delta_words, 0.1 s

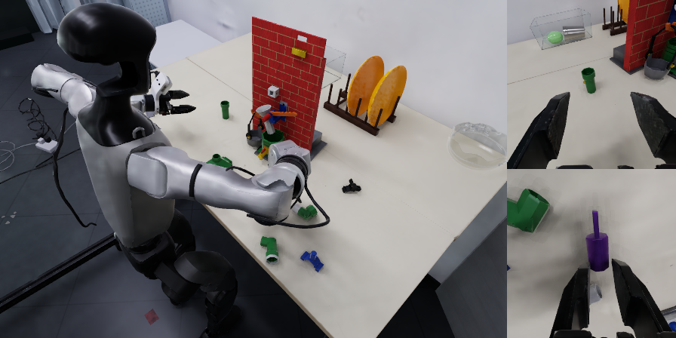R 53 641 490, -6 100 -1, -37 -2 93, 19. L -193 563 833, 85 25 46, 43 14 -89, 59. Camera 683, 0 72 70, 100 0 0

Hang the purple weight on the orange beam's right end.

R right 1 up 4 away 2 tipaway 1 close 19 L right 0 open 1
